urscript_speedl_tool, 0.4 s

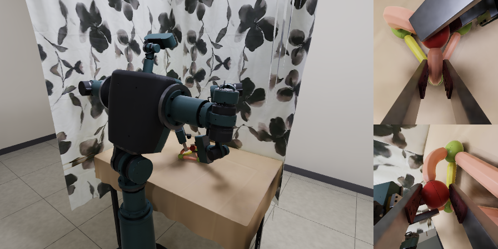R 39 589 1200, -52 34 78, 21 94 -28, 33. L -6 587 1198, 30 95 0, 9 -3 -100, 16. Camera 656, 0 34 94, 100 0 0

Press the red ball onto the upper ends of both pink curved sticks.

speedl(in_tool([-0.009, 0.003, 0.003, 0.04, 0.06, -0.03]), a=5) # right
rq_move(192) # right
speedl(in_tool([0.000, 0.003, -0.003, -0.02, 0.03, -0.02]), a=5) # left
rq_move(250) # left
